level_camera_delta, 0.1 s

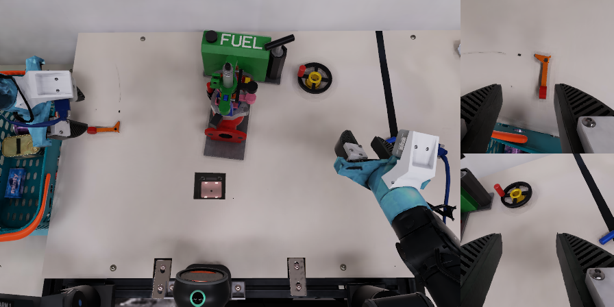R 246 577 195, -6 57 82, 96 24 -10, 52. L -319 610 271, 34 92 19, 16 14 -98, 52. Camera 709, -1 96 28, 100 1 0

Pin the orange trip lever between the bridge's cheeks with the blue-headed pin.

R515505506494514500501 L473526493496503504501
